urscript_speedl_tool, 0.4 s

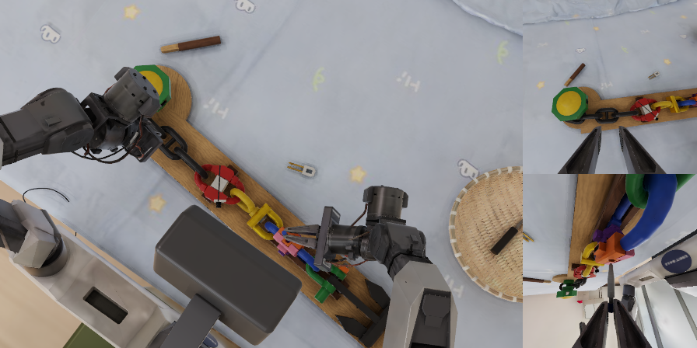R 53 1050 84, -89 44 14, -20 -10 -97, 8. L -194 972 262, 26 94 24, 68 0 -74, 23. Camera 1190, 0 98 18, 100 0 0

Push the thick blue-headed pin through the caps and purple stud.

speedl(in_tool([0.018, -0.001, 0.004, 0.00, 0.00, 0.00]), a=5) # right
rq_move(255) # right
speedl(in_tool([0.000, 0.000, 0.000, 0.00, 0.00, 0.00]), a=5) # left
rq_move(194) # left
